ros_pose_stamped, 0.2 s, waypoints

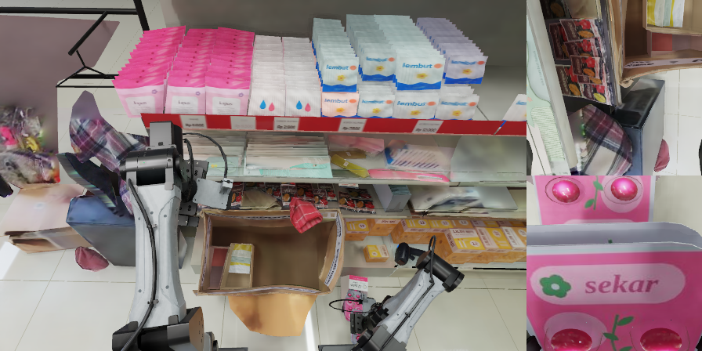R 132 -339 97, 10 -2 -99, -18 -98 0, 73. L 312 213 735, 41 -9 -91, -90 13 -42, 98. Camera -59 73 1268, 63 -3 -77, -3 -100 2
right_pose: {position: {x: 0.1324, y: -0.3387, z: 0.0966}, orientation: {x: 0.995, y: -0.090, z: 0.050, w: 0.004}}
right_gripper: {position: 0.0734}
left_pose: {position: {x: 0.3124, y: 0.2129, z: 0.7349}, orientation: {x: -0.637, y: 0.740, z: -0.174, w: 0.129}}
left_gripper: {position: 0.0981}

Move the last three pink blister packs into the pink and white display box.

right_pose: {position: {x: 0.1453, y: -0.3417, z: 0.0968}, orientation: {x: 0.995, y: -0.087, z: 0.053, w: 0.002}}
right_gripper: {position: 0.0325}
left_pose: {position: {x: 0.3130, y: 0.2122, z: 0.7355}, orientation: {x: -0.637, y: 0.740, z: -0.175, w: 0.126}}
left_gripper: {position: 0.0982}
